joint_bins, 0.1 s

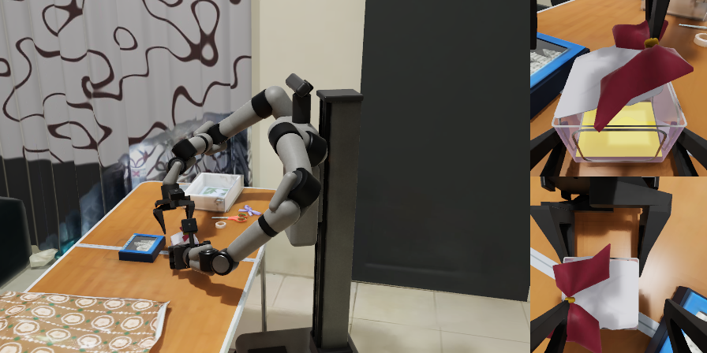R joints -53 16 -57 -107 8 55 -60, 443 148 96, -11 50 -86, 98 19 -2, 74. L joints -31 77 -61 -97 49 -35 -54, 418 185 33, 16 -94 -31, -99 -16 0, 79. Torso joints 509. Base. Camera 439 1741 838, -15 -93 -34, -99 16 0

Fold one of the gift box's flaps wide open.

130 135 128 108 128 140 144 207 128 128 127 128 128 129 127 208 128 128 128 128
